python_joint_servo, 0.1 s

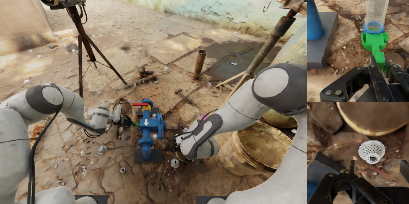R joints -19 42 23 -153 -11 179 -124, 281 -178 71, -24 25 -94, -71 -70 0, 76. L joints 26 64 -23 -105 -62 136 -25, 541 157 61, 6 -86 -51, -100 -6 0, 16. Camera 60 -12 919, 64 1 -76, 1 -100 -1
right.servo_j([-0.334, 0.729, 0.408, -2.676, -0.192, 3.116, -2.167])
right.gripper.move(0.076)
left.servo_j([0.447, 1.120, -0.394, -1.824, -1.080, 2.373, -0.433])
left.gripper.move(0.016)

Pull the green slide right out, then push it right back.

right.gripper.move(0.077)
left.servo_j([0.421, 1.113, -0.389, -1.818, -1.066, 2.380, -0.462])
left.gripper.move(0.000)
